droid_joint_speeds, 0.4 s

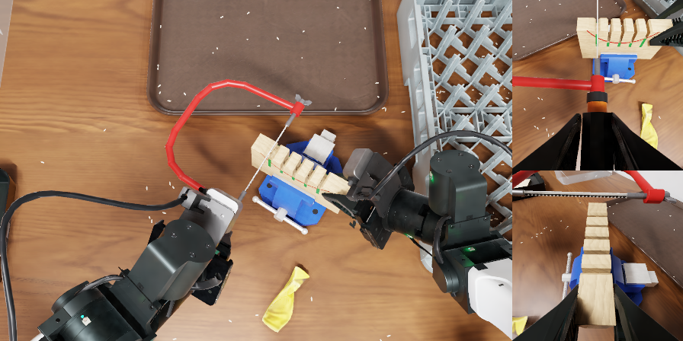R joints 14 75 21 16 -39 -26, 276 -79 115, 46 75 -47, 86 -52 1, 27. L joints -46 47 32 -31 -9 -11, 202 85 160, 60 -37 -71, -51 -86 1, 24. Camera 27 29 897, 34 1 -94, 0 -100 -1

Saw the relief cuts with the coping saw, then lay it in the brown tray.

[0.00, 0.00, 0.00, 0.00, 0.00, 0.00, 1.00, 0.00, -0.03, -0.03, 0.00, 0.00, 0.00, 1.00]
